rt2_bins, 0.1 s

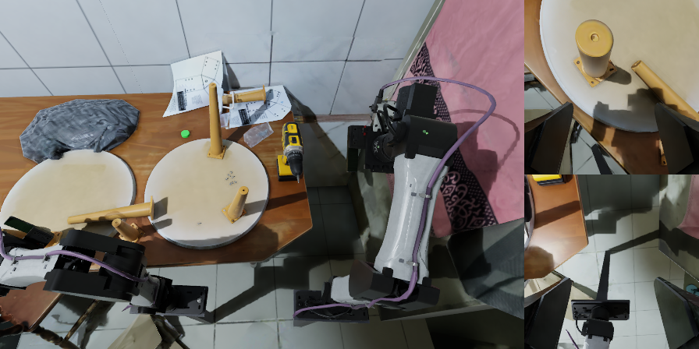R 275 -276 322, 50 1 -86, 0 -100 -1, 87. L 107 582 149, 61 55 -57, 77 -58 28, 86. Camera -96 -26 891, 51 1 -86, 4 -100 1

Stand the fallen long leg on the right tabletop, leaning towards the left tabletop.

0 128 128 128 128 128 128 0 134 124 129 114 132 132 0
